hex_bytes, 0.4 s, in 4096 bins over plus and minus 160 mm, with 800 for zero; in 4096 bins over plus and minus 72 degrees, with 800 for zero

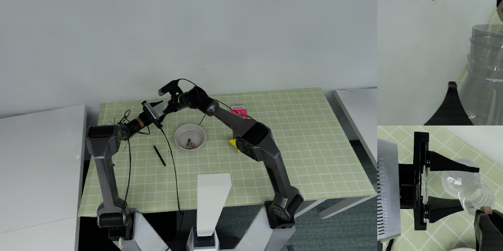R -97 764 634, -45 76 47, 72 0 70, 7. L -141 825 672, 70 11 70, 53 58 -62, 49. Camera 930, -2 82 56, 100 3 0

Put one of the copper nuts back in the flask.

8038037FA80680280AFBA8008008008008008008EA
